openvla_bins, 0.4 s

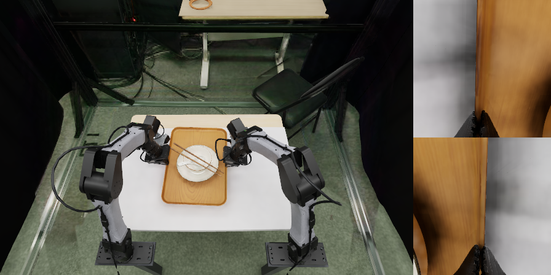R 88 116 1032, -33 51 79, 94 22 25, 4. L -174 109 1043, 34 54 77, 94 -15 -31, 5. Camera 979, -3 -56 -83

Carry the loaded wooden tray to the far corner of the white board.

83 124 133 128 128 126 0 83 126 132 128 126 126 0
